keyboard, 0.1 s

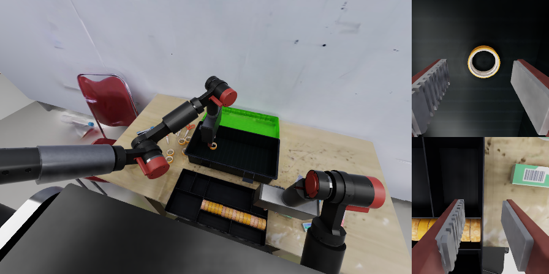R 206 577 158, 5 99 13, 95 0 -31, 29. L 18 601 462, 0 100 1, 31 -1 95, 47. Base. Head 18 52. Camera 660, -1 78 62, 100 1 0

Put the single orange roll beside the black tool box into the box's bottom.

R> x1 L> a9 r19 s1
